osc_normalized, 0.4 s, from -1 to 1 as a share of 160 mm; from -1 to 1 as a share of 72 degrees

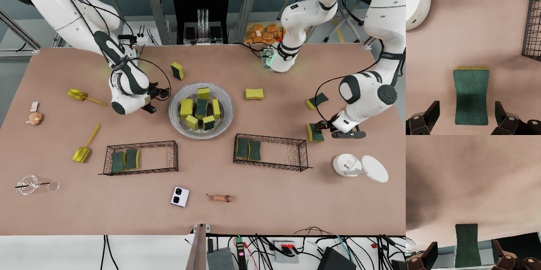R 211 -225 79, -73 36 -58, -47 -88 4, 77. L 501 657 81, -2 3 -100, -5 -100 -3, 77. Camera 829 25 931, -34 -1 -94, 0 100 -1

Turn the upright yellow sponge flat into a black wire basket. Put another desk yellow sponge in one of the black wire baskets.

[-0.278, 0.077, -0.028, 0.060, 0.092, -0.047, -0.72, -0.005, -0.001, 0.001, 0.001, 0.000, -0.001, -0.71]
